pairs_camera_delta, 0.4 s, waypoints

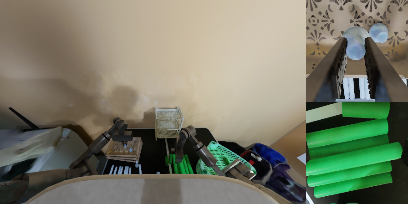R 208 482 760, 0 82 57, 23 -55 80, 94. L -259 397 800, 1 83 56, 100 0 -1, 16. Base. Camera 947, 0 -83 -56

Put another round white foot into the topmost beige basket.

R: position x=-74 y=+19 z=+25 rotation rx=-0.5 ry=-8.9 rz=-6.3 | L: position x=-5 y=+44 z=+29 grip=-16 | base forward=+0 left=+0 turn_left=+0.1
